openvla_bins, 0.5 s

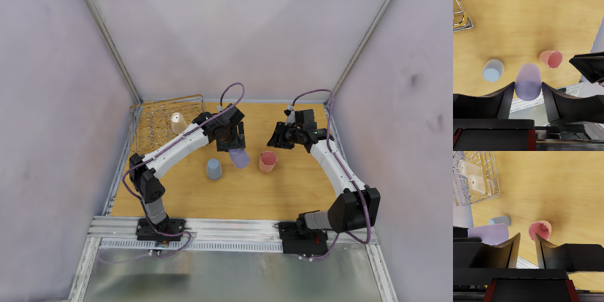R 200 -32 893, -44 -8 90, 88 14 45, 34. L 35 -15 848, 30 9 95, 95 -13 -29, 62. Camera 945, 0 -52 -86

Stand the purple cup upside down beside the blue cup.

140 133 140 120 164 95 102 133 150 162 134 101 146 62
